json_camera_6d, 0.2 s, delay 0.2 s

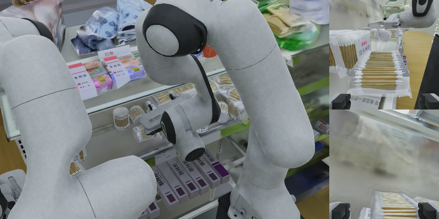R -13 -27 1131, -38 -59 72, 89 -45 10, 78. L -362 244 939, 68 -7 73, 67 47 -58, 77. Camera 805, 0 -77 -64
{"right": {"position": [-0.013, -0.027, 1.131], "rotation": [-0.261, -0.676, -0.689, 0.888, -0.448, 0.103], "gripper": 0.078}, "left": {"position": [-0.362, 0.244, 0.939], "rotation": [0.304, -0.877, -0.371, 0.666, 0.475, -0.576], "gripper": 0.077}}

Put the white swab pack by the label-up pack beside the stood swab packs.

{"right": {"position": [0.001, -0.029, 1.123], "rotation": [-0.338, -0.609, -0.717, 0.850, -0.525, 0.047], "gripper": 0.078}, "left": {"position": [-0.362, 0.244, 0.939], "rotation": [0.304, -0.877, -0.372, 0.665, 0.475, -0.576], "gripper": 0.078}}
